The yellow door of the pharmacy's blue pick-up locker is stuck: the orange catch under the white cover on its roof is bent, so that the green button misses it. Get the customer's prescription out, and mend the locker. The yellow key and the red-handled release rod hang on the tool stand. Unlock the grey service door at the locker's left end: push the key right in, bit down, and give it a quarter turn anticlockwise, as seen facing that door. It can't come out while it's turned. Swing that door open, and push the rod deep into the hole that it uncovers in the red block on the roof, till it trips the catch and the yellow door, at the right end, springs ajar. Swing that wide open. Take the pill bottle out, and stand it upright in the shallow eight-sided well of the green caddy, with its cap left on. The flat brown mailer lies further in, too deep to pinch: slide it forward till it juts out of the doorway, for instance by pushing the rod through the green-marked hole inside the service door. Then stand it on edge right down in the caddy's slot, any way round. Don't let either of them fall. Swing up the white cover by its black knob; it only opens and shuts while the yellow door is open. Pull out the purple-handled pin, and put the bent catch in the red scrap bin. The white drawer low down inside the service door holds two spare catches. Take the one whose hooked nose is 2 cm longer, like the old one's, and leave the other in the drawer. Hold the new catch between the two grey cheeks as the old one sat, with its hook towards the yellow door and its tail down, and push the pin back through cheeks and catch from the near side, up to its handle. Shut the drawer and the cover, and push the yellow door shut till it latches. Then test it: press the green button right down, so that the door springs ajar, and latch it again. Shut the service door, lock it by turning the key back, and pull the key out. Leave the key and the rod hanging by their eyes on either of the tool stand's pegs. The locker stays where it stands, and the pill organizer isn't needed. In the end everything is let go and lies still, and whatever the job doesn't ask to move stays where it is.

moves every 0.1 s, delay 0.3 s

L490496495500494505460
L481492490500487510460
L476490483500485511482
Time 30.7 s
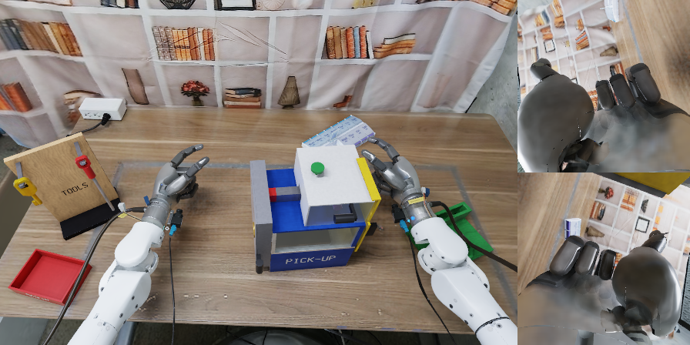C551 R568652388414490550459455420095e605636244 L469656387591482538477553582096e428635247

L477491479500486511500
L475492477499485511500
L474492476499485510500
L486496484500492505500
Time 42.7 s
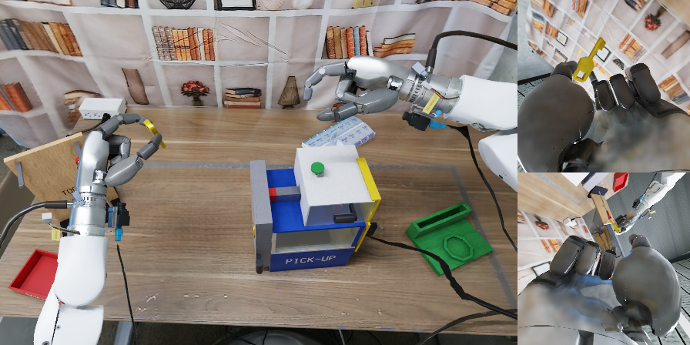C551 R526591359418548469542515410033e617608273 L454606362580509560441490580025e433641217

L527491502503511501490
L528490501503511501490
L531490500503513500490
L529491501503512500490
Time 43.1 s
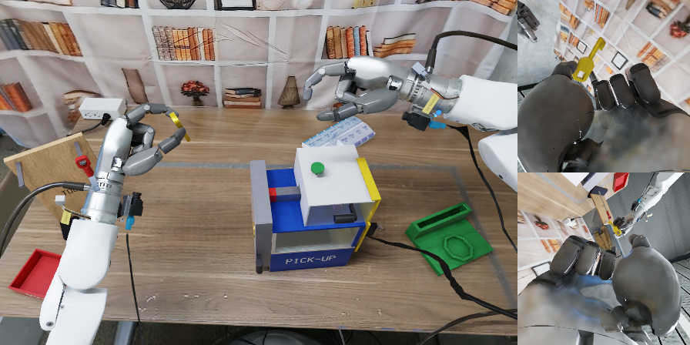C551 R526591359418548469542515410033e616608273 L467602362590508543458486590025e431640225

L529491501503512501490
L532490499503513501490
L530490499503512500490
L530490499503512500490
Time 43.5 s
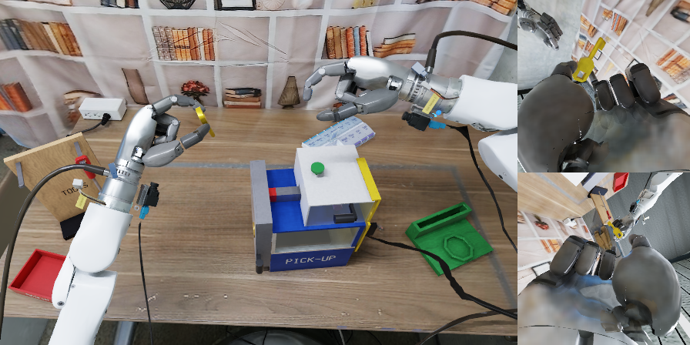C551 R526590359418548469542515410033e616608273 L480599361596507527475482595025e430640232

L533491498504513500490
L531491497504512501490
L531491496503512500490e501494525
L530490495503512500490
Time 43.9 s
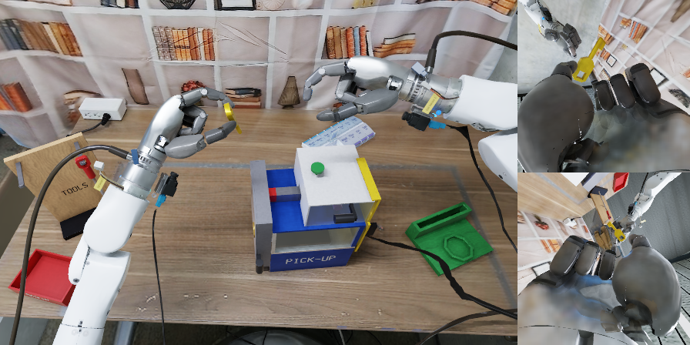C551 R526590359418548469542515410033e616608273 L491595359599506511490478597025e431639240

L528493495503511501490
L518494498503507500490
L513495498502505500490
L512495497502505500490
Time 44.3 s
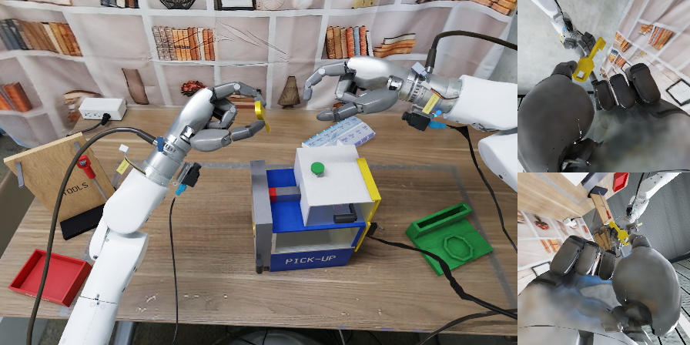C551 R526590359418548469542515410034e616608273 L503592356600506494507474596025e432637249

L511495496502506500490
L509496497502505500490
L507497499501503500490
L506497499501503500490
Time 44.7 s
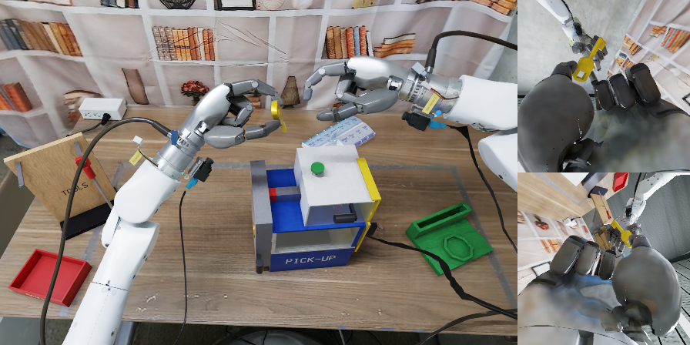C551 R526590359418548469542515410034e616608273 L509591354599507486516471594025e434636254

L506498498501503500490
L506497498501503500490
L505497499
L503498500
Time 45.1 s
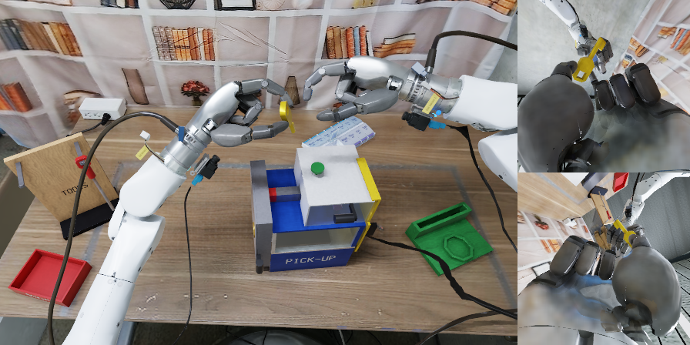C551 R526590359418548469542515410034e616608273 L512590353598508481521469593025e435635257

hold
hold
hold
hold
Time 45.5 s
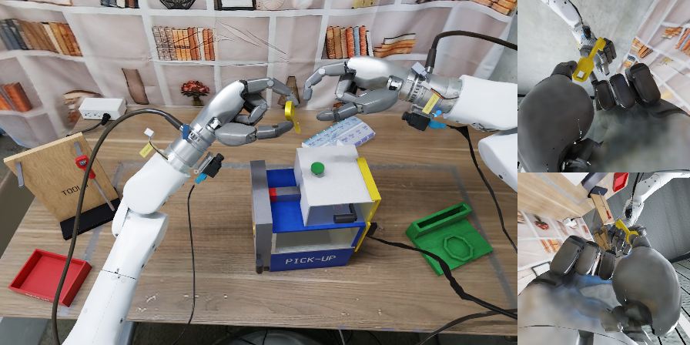C551 R526590359418548469542515410034e616608273 L514589352597508478523468592025e436634258

R493504496
R488508492
R489510492500500501500
R491510494
R491509496
R491507496
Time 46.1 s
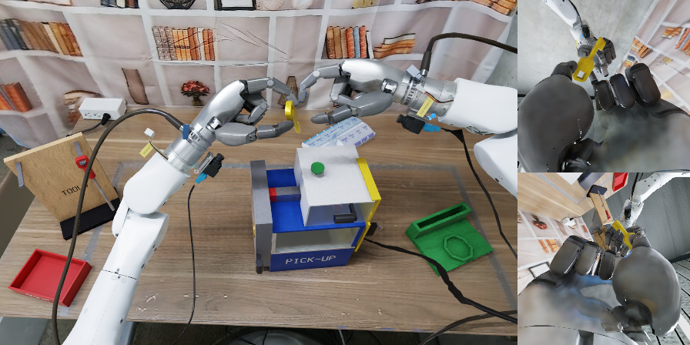C551 R522592357417547469542515411034e616609272 L514589352597508478523468592025e436634258

R494506497
R496505498
R495506498
R494506497
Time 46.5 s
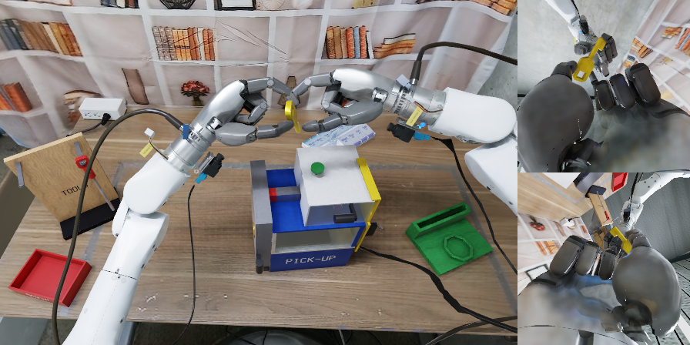C551 R519594355417547469542516411034e616611271 L514589352597508478523468592025e436634258

R493506497
R496505499
R498503499
R500502500
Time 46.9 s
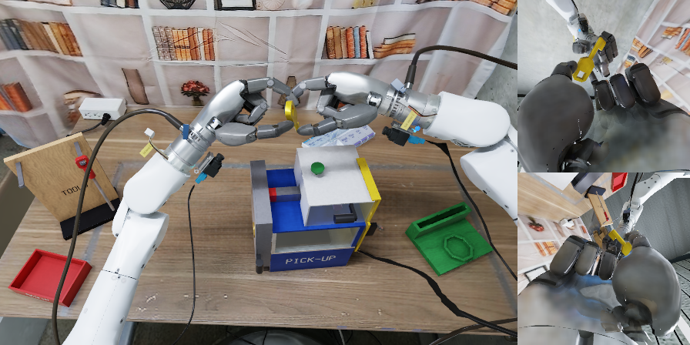C551 R517595355417547469542516411034e616612271 L514589352597508478523468592025e436634258

R501502500
R501503501
R501502501
R501502501
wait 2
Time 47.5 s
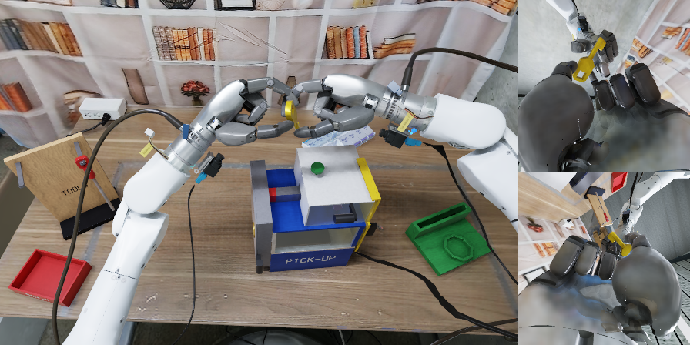C551 R517595354417547469542515411034e615612271 L514589352597508478523468592025e436634258

hold
hold
R500500500500501500466
R500500500500501500466
